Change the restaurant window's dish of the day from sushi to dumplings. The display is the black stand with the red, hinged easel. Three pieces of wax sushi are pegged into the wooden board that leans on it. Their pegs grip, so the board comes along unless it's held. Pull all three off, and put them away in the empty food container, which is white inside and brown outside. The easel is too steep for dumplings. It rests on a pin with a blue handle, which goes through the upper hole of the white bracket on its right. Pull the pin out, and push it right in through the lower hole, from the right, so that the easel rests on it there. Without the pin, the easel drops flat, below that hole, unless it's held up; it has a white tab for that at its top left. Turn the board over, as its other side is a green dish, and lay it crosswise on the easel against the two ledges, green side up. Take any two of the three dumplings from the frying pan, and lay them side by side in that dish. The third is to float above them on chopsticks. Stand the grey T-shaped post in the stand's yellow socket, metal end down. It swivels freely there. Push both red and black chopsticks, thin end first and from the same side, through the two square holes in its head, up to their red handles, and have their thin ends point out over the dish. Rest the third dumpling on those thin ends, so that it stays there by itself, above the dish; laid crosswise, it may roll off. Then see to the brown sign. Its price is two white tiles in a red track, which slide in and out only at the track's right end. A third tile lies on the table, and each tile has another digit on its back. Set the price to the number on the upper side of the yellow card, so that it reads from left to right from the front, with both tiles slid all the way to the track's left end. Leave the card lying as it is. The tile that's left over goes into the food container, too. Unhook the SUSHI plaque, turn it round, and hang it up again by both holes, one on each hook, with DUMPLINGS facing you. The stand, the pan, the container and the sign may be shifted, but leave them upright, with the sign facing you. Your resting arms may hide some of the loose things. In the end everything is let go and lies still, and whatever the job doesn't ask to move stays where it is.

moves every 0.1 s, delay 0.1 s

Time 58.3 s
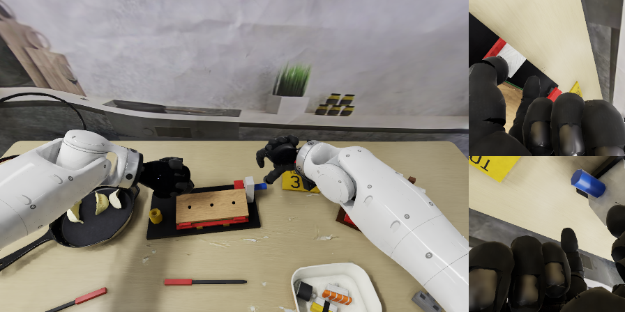C546 R515624360464593494514499401048e576578254 L460624353498590543598494517030e402564258

R466496473509500488517 L497493492491490488506
R467500473510501488512 L497496493492490488500
R467506473510501488516 L497497493492490487505
R465510472509501489512 L496498493491490487500
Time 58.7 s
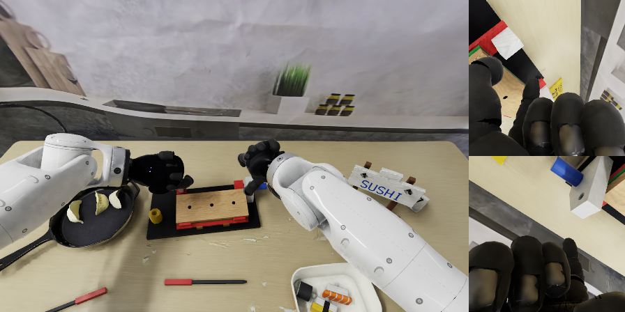C546 R505623351483598510511512401070e575582249 L459621350510594532592479532036e400566254

R467515473509501489518 L496498493491491488506
R469519474508501488514 L497498493491491488505
R479515481504500493505 L497499495494495493500
R489508490 L497499495494495492500
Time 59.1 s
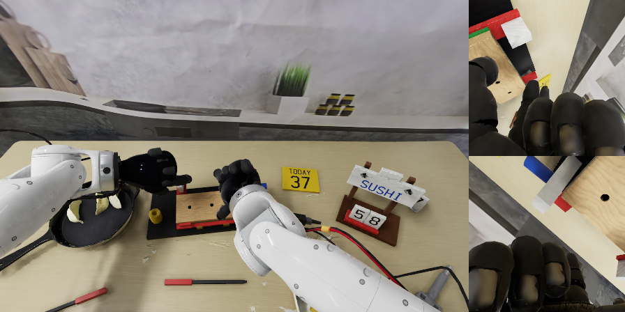C546 R494628343497598521511521403087e570585247 L459620348524595522583468546041e399570250

R499502498 L498496494491492488500
R498501499 L496499493489492488507
R498501499 L497498492489493488507
R498501499 L497498493489493487507
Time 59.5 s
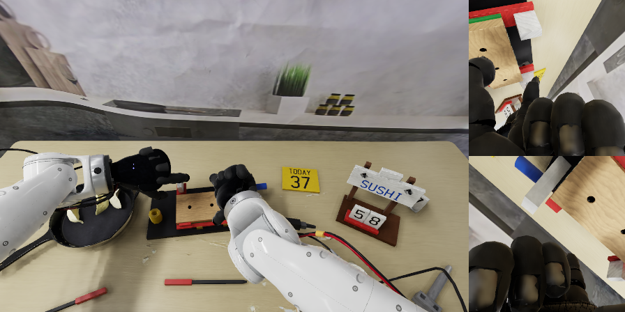C546 R494629343498598521510521403087e569585246 L458618345537592512572463558046e399572247

R498500498 L497498492489493487500
R498500498 L497499493489493487505
R498500498 L497498493489494487500e496501494
R498500499 L497498492488494487505e495499494
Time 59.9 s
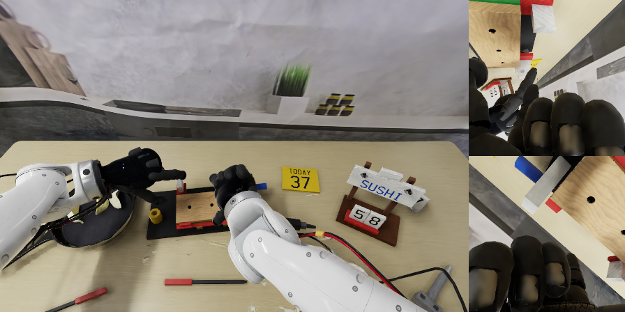C546 R494629343497598521511521403087e569585246 L458616343556583502557459571053e399575244

R498500499 L495502492488495489500
R498500499 L496501491488495489506
R498500499 L497499492488494488505
L498498492489494487506
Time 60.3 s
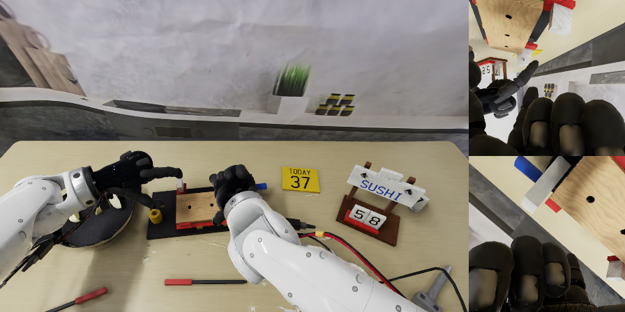C546 R494629342497598521511522403087e569585246 L457615340570571494544464582059e398576241

L499498492489495487500e493499492
L498498491489495487505e491497492
L497501490488495489500
L499500490489495488506
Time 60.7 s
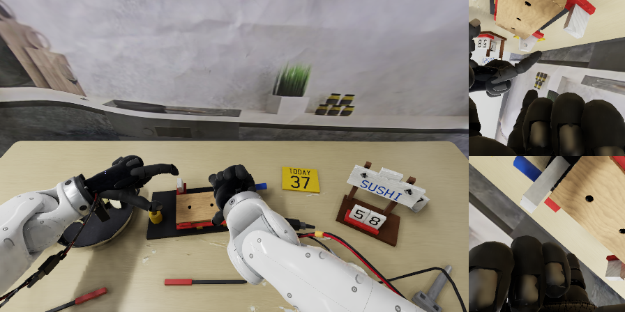C546 R494629342497598521511522403087e569586246 L456613337584553490530470591065e396577237

L498499490490496487505
L497498491490496486506
L497498491490495486505
L498498490490495486506e494500489
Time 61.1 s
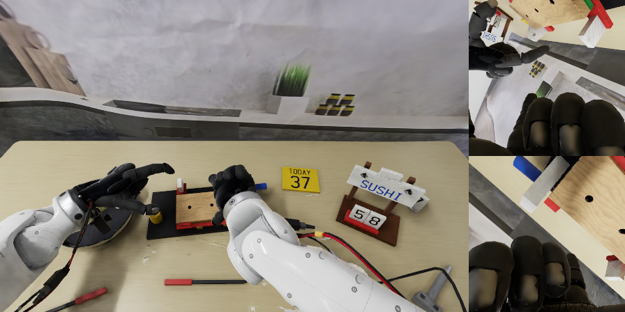C546 R494629342497598521511522403087e569586246 L455611334594532490517479596073e396578233

L499498489490496486500e494499490
L499500488491497486505
L500500488492497485500
L500500489492497486506
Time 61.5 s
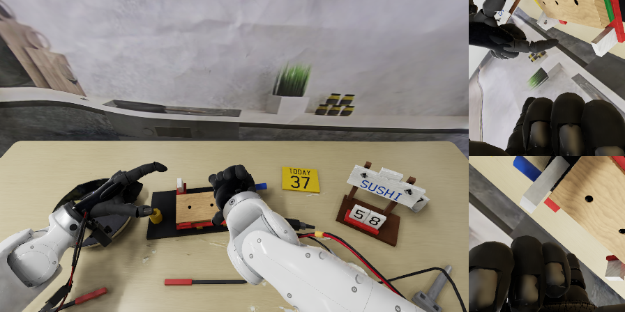C546 R494629342497598521511522403087e569586246 L454609331599509494507489599079e395579229

L501499491493497487505
L501499493495498490500
L501498493496498491500
L500497492495497489500
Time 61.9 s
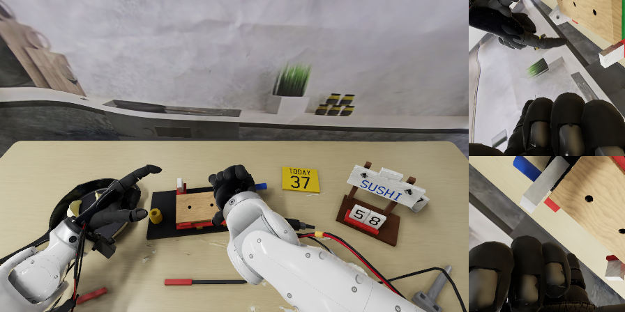C546 R494629342497598521511522403087e569586246 L454608328600492498502496600083e396581225

L500498492495497489500
L501500495498499495500
L501500498
hold
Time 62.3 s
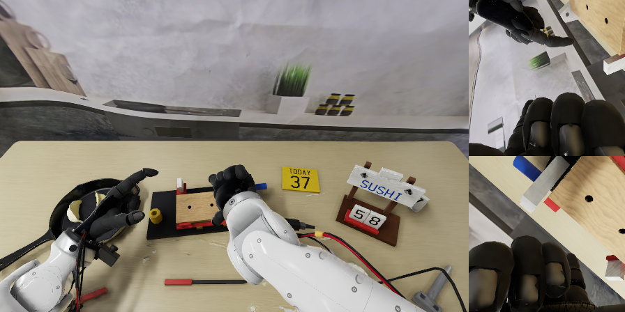C546 R494629342497598521511522403087e568586246 L454608326599483501499500600083e396582223

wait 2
R500513502500499499500
R500525505
R503530504500499499500
R503526504
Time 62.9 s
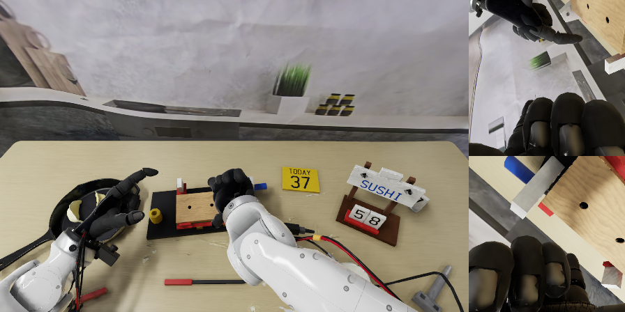C546 R493635344497597523513523404087e567586246 L454608326599483501499500600083e396582223

R503516502499501500460
R502506501499501500460
R503504500499501499460
R504504500499501499460
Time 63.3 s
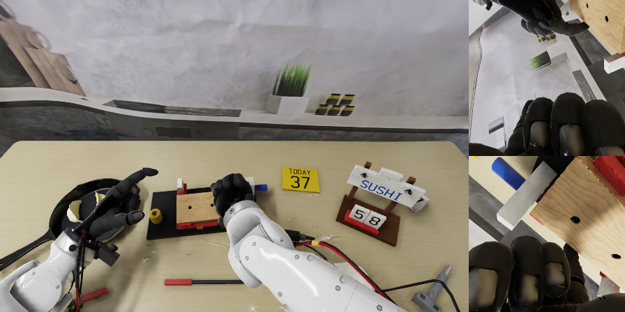C546 R493638344497597523513523404069e565587246 L454608326599483501499500600083e396582223

R504504500499501499460
R504495498
R504485497
R502478497
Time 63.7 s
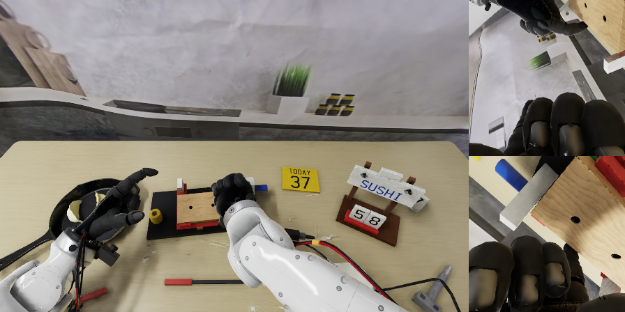C546 R494636343498598522512522403069e566586246 L454608326599483501499500600083e396582223

R500475498
R500484500
R501492503
R503498502
